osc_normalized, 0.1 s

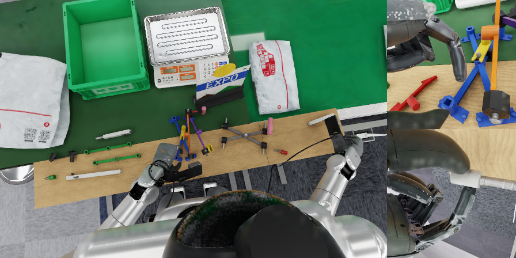R 256 -616 45, 20 -1 -98, 3 -100 2, 14, tips 63 144 97, 66 139 130, 26 100 80, 23 99 84, 8 124 87. L 255 48 69, 4 -33 -94, -97 21 -11, 30, tips 40 -131 114, 23 -140 147, -11 -109 87, -17 -111 85, -26 -133 88. Camera 155 10 1008, 22 -3 -98, -13 -99 0

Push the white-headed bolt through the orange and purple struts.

[0.000, 0.000, 0.000, 0.000, 0.000, 0.000, 1.00, 0.000, 0.000, 0.000, 0.000, 0.000, 0.000, 0.000, 0.000, 0.000, 0.000, 0.000, 0.000, 0.000, 0.000, 0.000, 0.013, -0.099, 0.081, -0.038, 0.058, -0.159, 0.55, -0.002, -0.004, -0.006, -0.001, 0.009, -0.004, 0.000, 0.000, 0.000, 0.000, 0.000, 0.000, 0.000, 0.000, 0.000]
